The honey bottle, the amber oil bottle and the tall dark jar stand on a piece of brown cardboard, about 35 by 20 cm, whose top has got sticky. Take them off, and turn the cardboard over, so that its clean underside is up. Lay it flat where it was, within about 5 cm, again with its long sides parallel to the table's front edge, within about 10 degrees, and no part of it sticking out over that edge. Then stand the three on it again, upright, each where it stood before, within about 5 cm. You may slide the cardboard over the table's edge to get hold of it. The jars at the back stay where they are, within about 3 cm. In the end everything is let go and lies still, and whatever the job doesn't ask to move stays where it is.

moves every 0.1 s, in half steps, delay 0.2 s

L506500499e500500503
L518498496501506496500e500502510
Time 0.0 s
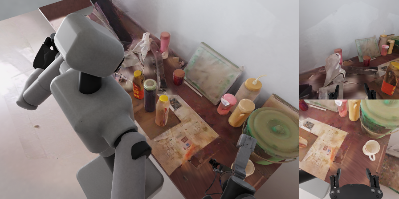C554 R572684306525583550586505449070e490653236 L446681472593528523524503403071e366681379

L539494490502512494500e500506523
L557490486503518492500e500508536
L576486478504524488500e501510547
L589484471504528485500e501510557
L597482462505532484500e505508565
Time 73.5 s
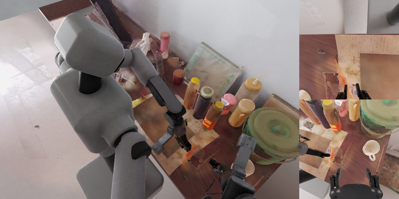C554 R572684306525583550586505449070e490653236 L548735343528594482442531575024e485657422

L487502526506500505500
L487500523506500505500
L492500517
L498500509e503486502
L499500504e504488501
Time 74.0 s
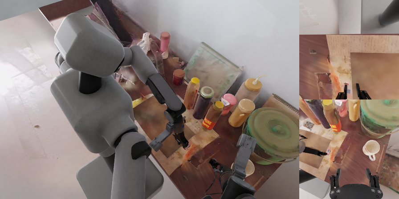C554 R572684306525583550586505449070e490653236 L545735348523596486440525576024e485656424

L501500506
hold
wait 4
L498478503494490501500
L496454505486478502500
L491444541475462503506
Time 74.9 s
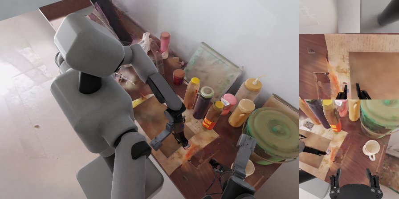C554 R572684306525583550586505449070e490653236 L544734348523596487439525575024e484654426

L480446574468452502506
L472460600465446503500e401508613
L464468604462444503500e381512605
L468476615465444503500
L468480612463444504500
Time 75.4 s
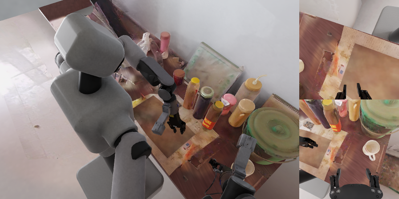C554 R572684306525583550586505449070e490653236 L539722363529592472416538538030e468656443

L475490613463442504500
L481496615463442504500
L486508618463444504500
L491514625463444504500
L494526615466448504500
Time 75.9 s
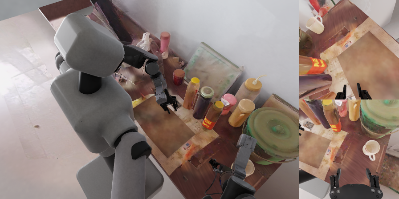C554 R572684306525583550586505449070e490653236 L534718390543581461410538480030e436662458

L496532602471452505500
L496540566483472505500
L500542546496488502500
L501544524
L502550517
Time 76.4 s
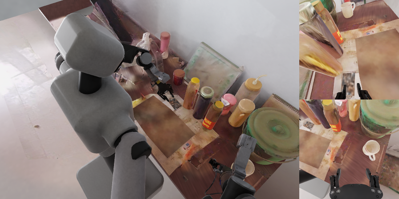C554 R572684306525583550586505449070e490653236 L533724413556573460423527441030e417666458

L501538506
L500526503
L500518500
L497518500
L498512499
